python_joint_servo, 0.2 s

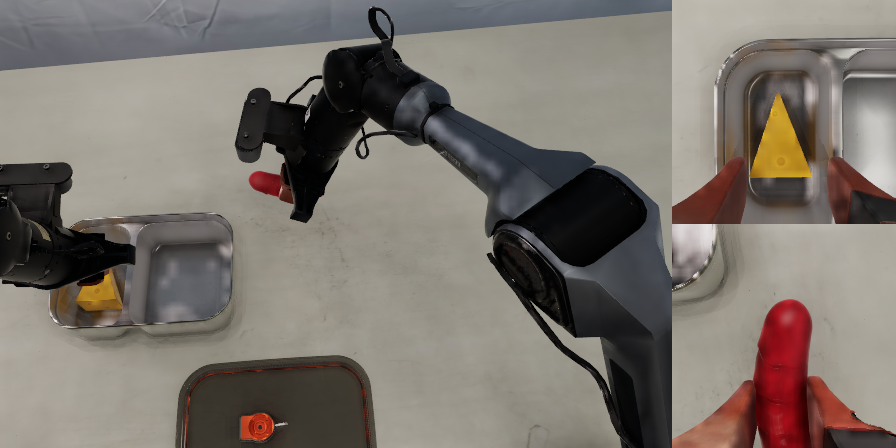R joints 29 128 -105 21 58 -58, 416 3 89, 11 36 -93, 98 -22 3, 26. L joints -10 89 -51 1 39 -5, 324 249 105, 33 -3 -94, -7 -100 0, 44. Camera -12 -3 729, 49 -6 -87, -12 -99 0
right.servo_j([0.501, 2.242, -1.835, 0.366, 1.005, -1.011])
right.gripper.move(0.026)
left.servo_j([-0.180, 1.545, -0.892, 0.009, 0.684, -0.083])
left.gripper.move(0.044)

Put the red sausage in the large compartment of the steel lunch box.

right.servo_j([0.608, 2.169, -1.777, 0.272, 0.919, -0.644])
right.gripper.move(0.016)
left.servo_j([-0.167, 1.355, -0.766, -0.168, 0.804, 0.014])
left.gripper.move(0.045)
